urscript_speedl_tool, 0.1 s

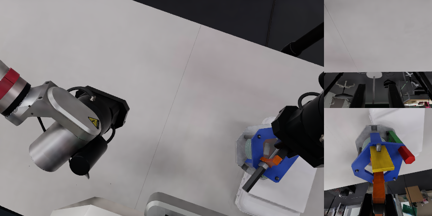R 237 728 36, -25 93 -27, 76 1 -65, 16. L -122 869 157, 18 89 43, -93 2 36, 30. Camera 1067, 0 99 16, 100 0 0

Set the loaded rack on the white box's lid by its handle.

speedl(in_tool([0.001, 0.043, 0.001, -0.09, 0.04, -0.30]), a=5) # right
rq_move(255) # right
speedl(in_tool([0.000, 0.000, 0.000, 0.00, 0.00, 0.00]), a=5) # left
rq_move(167) # left
